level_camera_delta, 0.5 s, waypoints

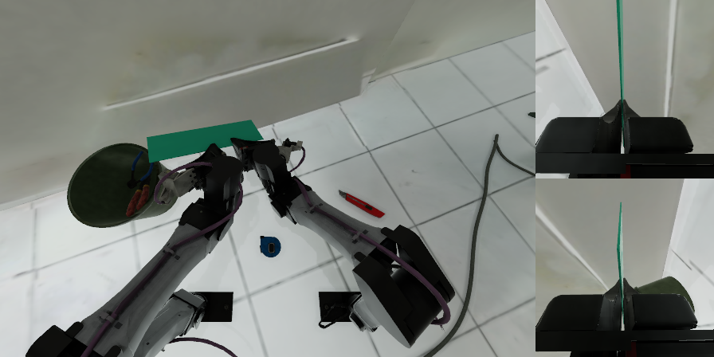R -95 504 308, -43 28 86, -10 93 -35, 2. L -156 485 273, -53 25 81, 9 -93 35, 2. Camera 696, -1 93 36, 100 1 0

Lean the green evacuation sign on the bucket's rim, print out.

R522487455500500500543 L499499500501499500498
